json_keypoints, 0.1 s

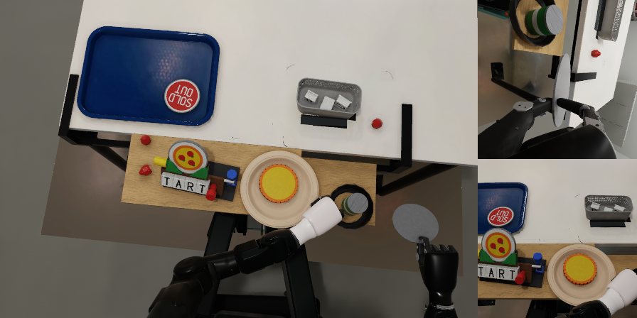R 311 -408 107, 75 14 -64, 63 12 77, 1, tips 0 109 179, 2 128 175, -8 100 123, -30 101 120, -51 110 120. L 366 -201 -14, 24 -42 -88, 46 -74 48, 16, tips 12 113 182, 11 145 184, 14 106 127, 37 110 123, 59 116 121. Camera 226 54 1233, 22 2 -98, 9 -100 0
{"right": {"points": [220.4, -425.5, 184.1, 304.1, -409.6, 99.0, 317.4, -407.1, 115.1], "thumb": [0.2, 109.2, 178.5], "index": [2.1, 127.6, 175.0], "middle": [-7.9, 100.3, 123.4], "ring": [-29.8, 100.9, 120.1], "little": [-51.3, 110.0, 120.0]}, "left": {"points": [336.9, -150.8, 90.9, 374.4, -214.2, -5.5, 357.8, -187.7, -22.7], "thumb": [11.6, 113.4, 182.0], "index": [11.5, 145.1, 183.7], "middle": [14.4, 105.7, 127.1], "ring": [36.8, 110.2, 123.1], "little": [58.9, 116.0, 120.7]}}

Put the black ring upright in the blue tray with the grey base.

{"right": {"points": [220.3, -425.4, 184.1, 304.3, -409.3, 99.4, 317.0, -407.0, 114.7], "thumb": [0.2, 108.5, 178.9], "index": [2.0, 128.0, 175.2], "ring": [-29.7, 100.9, 120.0]}, "left": {"points": [335.7, -156.5, 86.9, 374.9, -222.2, -7.7, 356.9, -191.7, -27.7], "thumb": [11.6, 113.8, 181.8], "index": [11.4, 144.2, 183.5], "ring": [36.8, 110.2, 123.0]}}
